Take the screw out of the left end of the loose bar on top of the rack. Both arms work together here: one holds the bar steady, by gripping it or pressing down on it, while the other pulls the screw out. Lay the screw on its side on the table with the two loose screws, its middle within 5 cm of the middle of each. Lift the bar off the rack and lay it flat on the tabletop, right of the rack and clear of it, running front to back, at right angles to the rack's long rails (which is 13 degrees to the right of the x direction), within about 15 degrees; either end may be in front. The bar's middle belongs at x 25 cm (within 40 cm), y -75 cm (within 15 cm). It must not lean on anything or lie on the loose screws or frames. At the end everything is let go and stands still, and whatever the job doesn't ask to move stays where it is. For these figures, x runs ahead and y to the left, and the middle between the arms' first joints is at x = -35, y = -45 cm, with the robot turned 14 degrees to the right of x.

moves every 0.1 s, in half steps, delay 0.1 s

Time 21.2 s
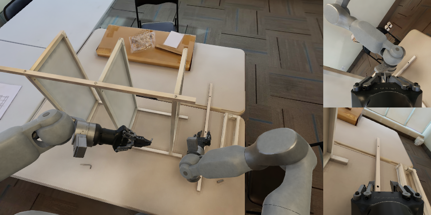C557 R557730364539552576590463479037e585622295 L490660316588547502461576448009e354611255

R506480498 L510508499502502502500
R504484498 L506508502
R502486498 L508506500502502500500
R502486498 L508506498
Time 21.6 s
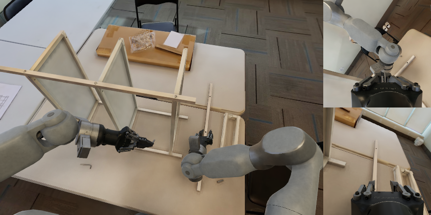C557 R558726364539552576590463479037e587619294 L492662316588548501459576450009e354613258

R502486498 L508506498500502500500
R502488498 L506506498
R502492500 L504506500500502502500
R500496500e496486500 L502504502
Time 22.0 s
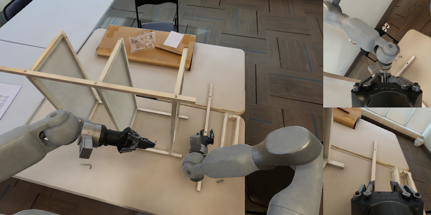C557 R559724363539552576591463479037e588616293 L493663315588548500458576451009e354614259

Re494488502
R496498500
hold
hold
